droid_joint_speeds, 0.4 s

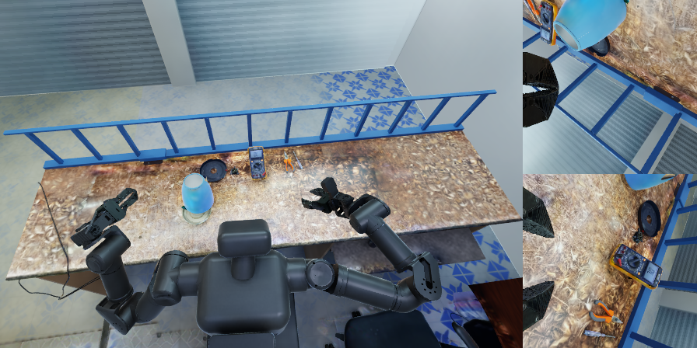R joints 72 -71 -76 -139 -78 42 14, 386 -280 197, 56 49 -67, 65 -76 -1, 54. L joints 13 32 64 -145 174 -33 86, 359 440 349, 85 -23 -47, 51 53 67, 0. Camera -157 -43 1292, 52 -3 -85, -4 -100 0

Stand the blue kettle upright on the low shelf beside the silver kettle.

[0.18, -0.73, -0.16, 0.38, -0.39, -0.09, -0.28, 0.42, 0.00, 0.00, 0.00, 0.00, 0.00, 0.00, 0.00, 1.00]
